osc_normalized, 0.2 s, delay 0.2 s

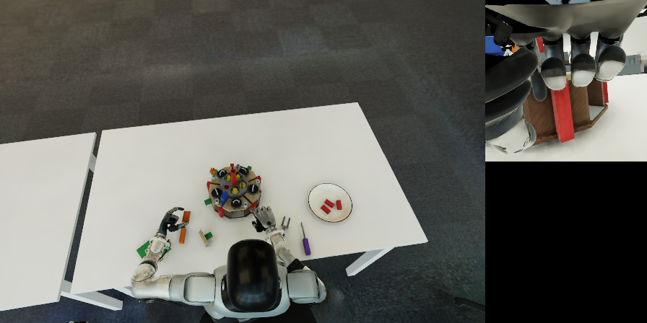R 303 -21 58, 39 40 -83, -86 -18 -49, 31, tips -13 -75 136, -14 -119 135, 2 -82 86, 16 -84 82, 28 -86 76. L 297 250 96, 39 -92 -8, 92 39 -4, 51, tips 13 65 139, 10 130 135, 17 82 84, 30 83 78, 44 87 71. Camera -136 10 1121, 56 0 -83, -2 -100 -2

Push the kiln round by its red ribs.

[0.020, 0.010, -0.019, 0.000, 0.000, 0.000, 0.09, 0.000, 0.000, 0.000, 0.000, 0.000, 0.000, 0.000, 0.000, 0.000, 0.000, 0.000, 0.000, 0.000, 0.000, 0.000, 0.000, 0.000, 0.000, 0.000, 0.000, 0.000, -0.40, 0.000, 0.000, 0.000, 0.000, 0.000, 0.000, 0.000, 0.000, 0.000, 0.000, 0.000, 0.000, 0.000, 0.000, 0.000]
